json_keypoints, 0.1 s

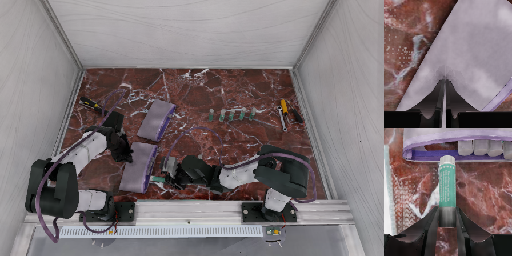R 115 85 43, 16 86 -48, 98 -18 0, 18. L 206 243 37, 22 -12 -97, 36 -91 19, 0. Camera -174 -3 941, 50 -1 -86, 0 -100 1
{"right": {"points": [95.8, -18.7, 100.4, 96.2, 88.6, 43.3, 133.9, 81.6, 43.4]}, "left": {"points": [180.1, 256.5, 153.5, 210.0, 233.4, 39.2, 202.8, 251.7, 35.3]}}

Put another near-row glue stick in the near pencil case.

{"right": {"points": [101.7, 9.6, 99.6, 110.2, 117.7, 46.7, 133.6, 113.2, 46.5]}, "left": {"points": [173.9, 258.2, 140.7, 199.0, 235.8, 25.1, 191.6, 254.1, 21.7]}}
